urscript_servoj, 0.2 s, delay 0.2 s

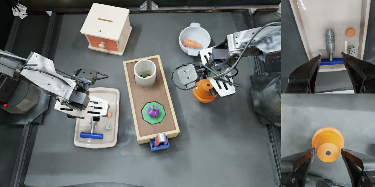R joints -4 -10 35 0 64 -19, 16 -195 102, 0 0 -100, 96 27 0, 50. L joints -16 -3 36 0 57 -100, -86 195 64, 0 1 -100, -11 -99 -1, 38. Camera -249 1 696, 37 4 -93, 2 -100 -4
servoj([-0.0707, -0.1719, 0.6170, 0.0034, 1.1084, -0.3262]) # right
rq_move(35) # right
servoj([-0.2727, -0.0554, 0.6358, 0.0002, 0.9984, -1.7539]) # left
rq_move(90) # left

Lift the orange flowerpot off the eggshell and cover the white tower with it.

servoj([0.2444, -0.2791, 0.7040, 0.0018, 1.1196, -0.3342]) # right
rq_move(125) # right
servoj([-0.2779, -0.0630, 0.6303, -0.0011, 1.0001, -1.7484]) # left
rq_move(85) # left
